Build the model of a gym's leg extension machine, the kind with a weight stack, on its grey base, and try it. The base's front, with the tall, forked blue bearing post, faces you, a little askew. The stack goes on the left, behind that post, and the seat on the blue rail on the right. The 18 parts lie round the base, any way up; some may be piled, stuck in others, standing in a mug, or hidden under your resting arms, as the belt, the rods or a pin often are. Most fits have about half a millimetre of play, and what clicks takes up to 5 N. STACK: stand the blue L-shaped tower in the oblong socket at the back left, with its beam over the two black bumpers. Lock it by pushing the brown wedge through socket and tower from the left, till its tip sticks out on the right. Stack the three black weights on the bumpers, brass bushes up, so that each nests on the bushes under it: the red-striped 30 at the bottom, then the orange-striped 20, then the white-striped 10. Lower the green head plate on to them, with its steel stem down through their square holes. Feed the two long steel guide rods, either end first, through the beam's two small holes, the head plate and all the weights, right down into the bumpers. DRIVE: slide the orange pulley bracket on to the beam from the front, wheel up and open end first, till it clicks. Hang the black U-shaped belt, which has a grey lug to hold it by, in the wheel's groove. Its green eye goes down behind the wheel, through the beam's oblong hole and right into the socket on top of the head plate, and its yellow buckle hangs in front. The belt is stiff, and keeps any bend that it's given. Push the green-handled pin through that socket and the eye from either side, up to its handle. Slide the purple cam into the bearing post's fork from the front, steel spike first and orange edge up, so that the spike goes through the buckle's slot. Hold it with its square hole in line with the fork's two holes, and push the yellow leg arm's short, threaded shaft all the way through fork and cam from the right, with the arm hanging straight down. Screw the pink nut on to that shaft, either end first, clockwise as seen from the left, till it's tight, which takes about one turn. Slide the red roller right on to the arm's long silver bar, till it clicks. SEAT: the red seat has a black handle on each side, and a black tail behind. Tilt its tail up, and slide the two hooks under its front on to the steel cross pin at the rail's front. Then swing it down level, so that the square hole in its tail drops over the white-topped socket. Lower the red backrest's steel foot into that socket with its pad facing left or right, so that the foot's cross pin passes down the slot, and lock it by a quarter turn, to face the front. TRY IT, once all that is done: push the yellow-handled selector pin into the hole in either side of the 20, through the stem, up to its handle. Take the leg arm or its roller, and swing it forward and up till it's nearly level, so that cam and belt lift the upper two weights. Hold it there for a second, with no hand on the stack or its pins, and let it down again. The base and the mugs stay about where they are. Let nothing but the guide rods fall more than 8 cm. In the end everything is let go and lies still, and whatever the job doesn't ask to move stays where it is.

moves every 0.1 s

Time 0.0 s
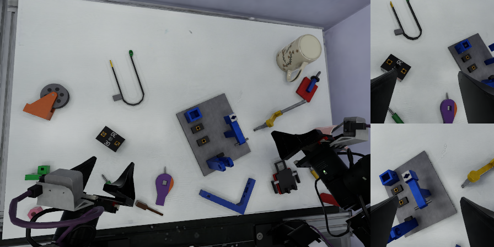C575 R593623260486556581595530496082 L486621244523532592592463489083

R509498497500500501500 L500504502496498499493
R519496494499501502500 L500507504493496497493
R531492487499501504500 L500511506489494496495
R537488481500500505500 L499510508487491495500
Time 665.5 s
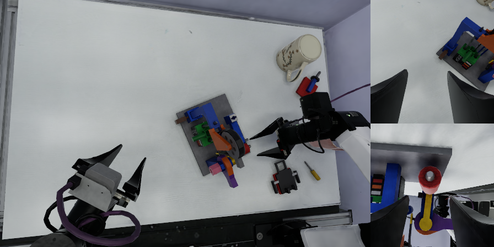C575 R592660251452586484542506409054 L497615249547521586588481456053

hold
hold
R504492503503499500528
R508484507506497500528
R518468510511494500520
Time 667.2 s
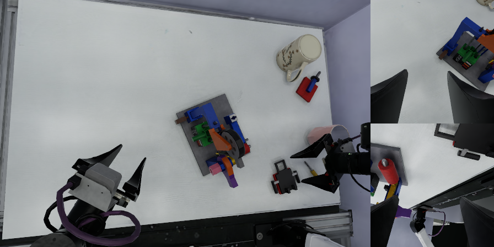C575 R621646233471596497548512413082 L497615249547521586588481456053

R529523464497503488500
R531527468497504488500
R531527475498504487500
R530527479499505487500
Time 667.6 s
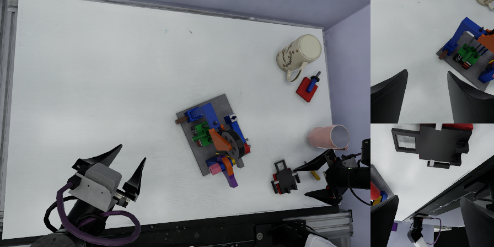C575 R628653223478597493542503409082 L497615249547521586588481456053

R522521487500503490500
R520518497502503492500
R519517505503503493500
R519518507503503494500
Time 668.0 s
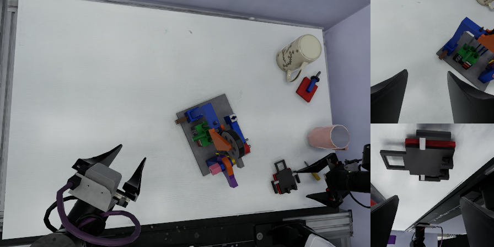C575 R633656222482598494538501408082 L497615249547521586588481456053

R517518506501503495500
R514517505500503496500
R511515503500502496500
R510513502501502496500
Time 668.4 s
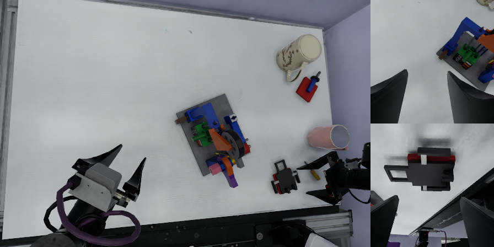C575 R636659224484599495535501406082 L497615249547521586588481456053

R510513501501502496500
R510514501500503496500
R510514501500503497500
R508512501500502497500
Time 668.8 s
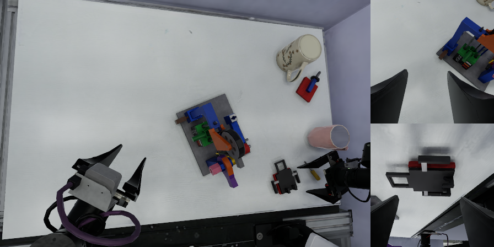C575 R638661225485599496533501406082 L497615249547521586588481456053

R506510499500501497500
R504508499
R504508498
R503508498
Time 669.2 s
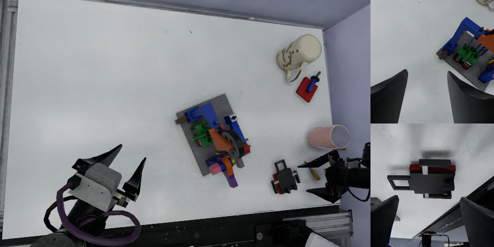C575 R639661225486599496533501405082 L497615249547521586588481456053

R503508497
R503506498
R503503499
R502501501
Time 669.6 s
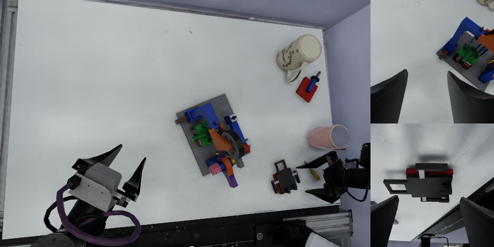C575 R639663224487599496533500406082 L497615249547521586588481456053

hold
hold
hold
hold
R498506499
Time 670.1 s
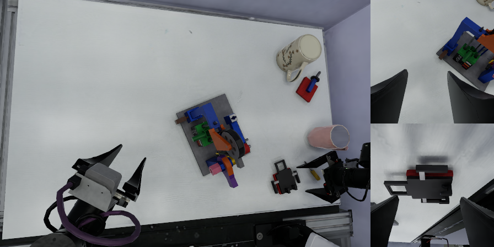C575 R640663224488599496533500406082 L497615249547521586588481456053

R496513500
R495519500
R496519502
R498516504
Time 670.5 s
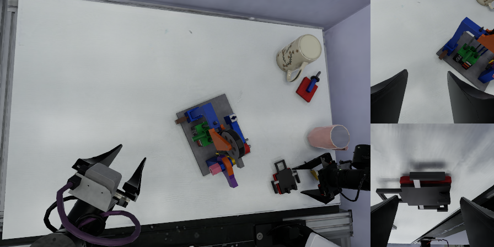C575 R639668223487599495532499405082 L497615249547521586588481456053

R499513505
R499511506
R498511505
R497509504
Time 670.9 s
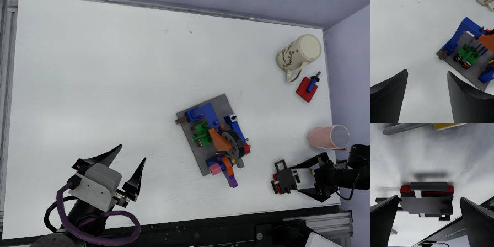C575 R639672223488599496531500405082 L497615249547521586588481456053

R497509503
R497509503
R497508503
R497505503
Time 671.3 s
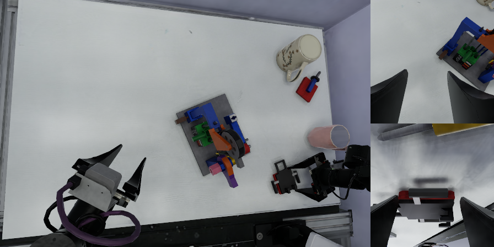C575 R638674223488599495531500405082 L497615249547521586588481456053

R498502503
R498501503
R497501502
R497501502
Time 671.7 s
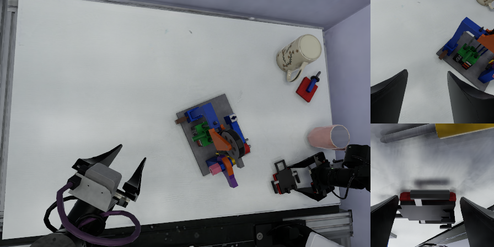C575 R638674224488599496532500405082 L497615249547521586588481456053

R497501501
R498500501
hold
hold
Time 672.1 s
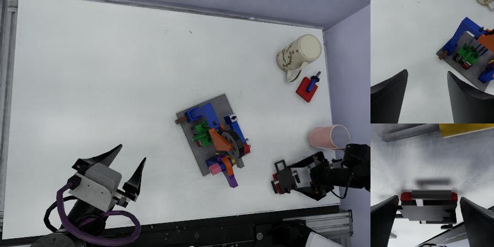C575 R638675224488599496532500405082 L497615249547521586588481456053

R499500500500499501460
R500500500500499501460
R500500500501499501460
R501500500500499500460
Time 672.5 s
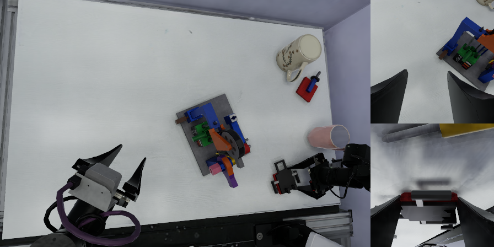C575 R638675224488599496532500405072 L497615249547521586588481456053

R501500500500500500460
hold
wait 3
R501491500 L510498499498502498475
R501482499 L519497498496504496475
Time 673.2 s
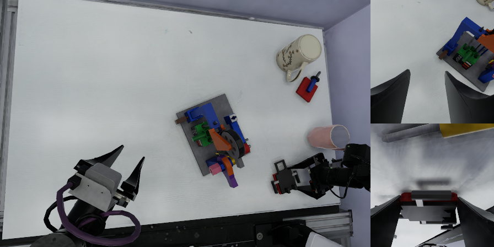C575 R638675224488599496532500405072 L497615248547521586588480456038

R500473500501499501490 L533494496492508493482
R500464502 L543488494490510490500
R500466502503499501490 L537485495491508491500
R492462507508499502490 L537484493491508490500
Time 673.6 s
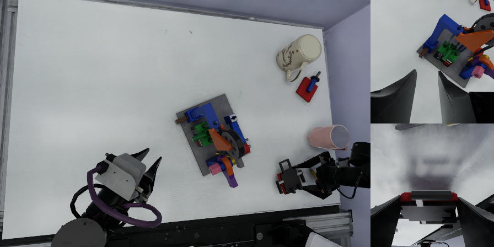C575 R639669225488599497533501406072 L509615248557525578581471450029

R484460511511498503490 L538485490489507490500
R482460514512498504490 L537484490490507491500
R477459522515499504490 L540484487489508491500
R472462525516500505490 L538486486488507492500
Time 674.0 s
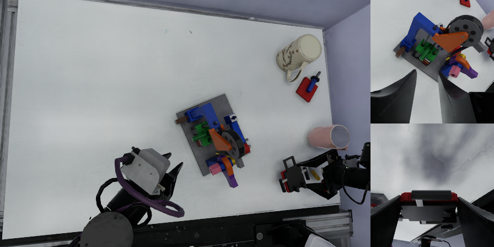C575 R635660229486599507536511407072 L520613245566527570574460446029

R468464527516501506490 L539486485488507492500
R465462529516502507490 L541486482487507492500
R465461530517503508490 L540487481487507493500
R465461530517503509490 L539487480487507493500
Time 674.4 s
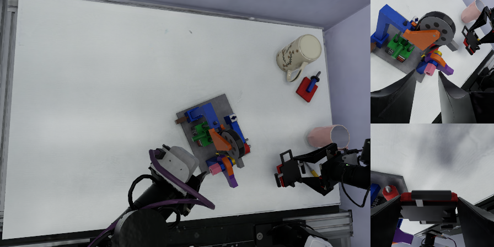C575 R625653235481597517537523410072 L533611240574531560566449445029

R463461528517504510490 L538487479487507494500
R462460530518504511490 L537488478487506495500
R462460531518503511490 L536488477487506495500
R460458529518503513490 L532489479488505496500
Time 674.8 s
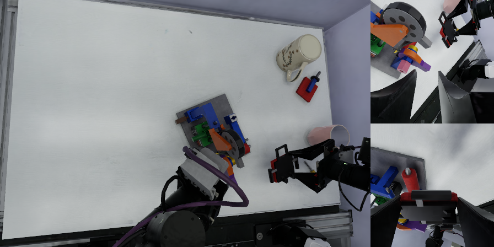C575 R614647240473593526535535413072 L544609234580534550559440446029

R459455528517502514490 L528490480489504496500
R459455525517502514490 L524490482490503497500
R458451522517501515490 L519490485492503497500
R458450518516500516490 L515490488494502498500
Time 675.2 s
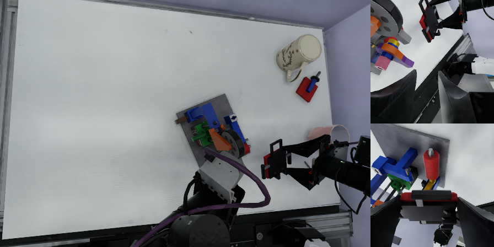C575 R603640243464587533531545416072 L551609229582536543556434449029

R458449516516500516490 L511491490495501498500
R458447513515499517490 L508492492497501499500
R458447510514498518490 L506492494
R461447508513498518490 L504491497
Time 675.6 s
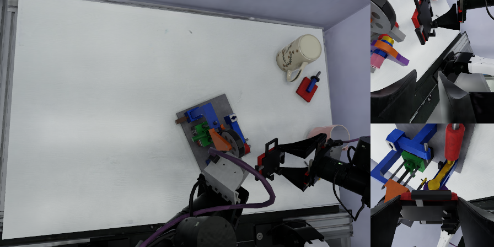C575 R592633244454580537527553420072 L553609228583537542555433451029

R470453507512498515490 L504491498
R474456506511498514490 L503491497
R477458504511498512490 L503491497
R477459503511498512490 L503493497
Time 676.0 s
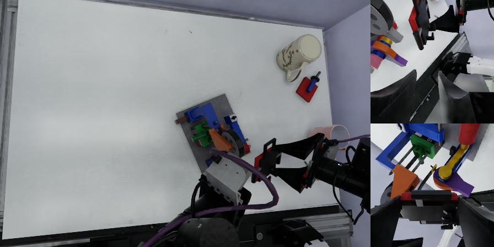C575 R586628244447576538524556421072 L554607227583537542555432451029

R478459503511498511490 L502496498
R481460503511498511490
R485463504511498510490
R486465504511498509490
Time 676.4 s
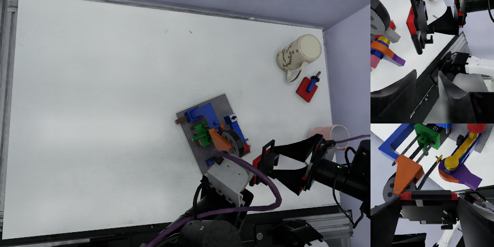C575 R582625243443573538522558422072 L554607227583537541555432451029

R486465503510498509490
R485465502510498509490
R485464502510498509490
R488465503511498509490
